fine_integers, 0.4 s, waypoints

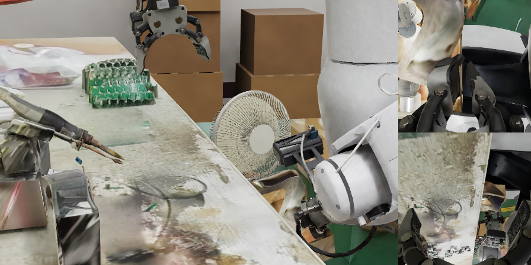R 257 -230 151, -15 5 -99, -98 -15 14, 120. L 51 11 -45, -10 -80 -60, -96 -8 28, 3. Camera 357 794 357, -13 -94 -30, -99 14 0
25706,-22981,15130,23226,-20089,-2318,11954,5099,1054,-4476,17774,-14225,5953,298

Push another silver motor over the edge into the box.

25883,-23001,15161,23276,-20040,-2249,12038,4189,6944,-3763,17029,-14115,7347,0
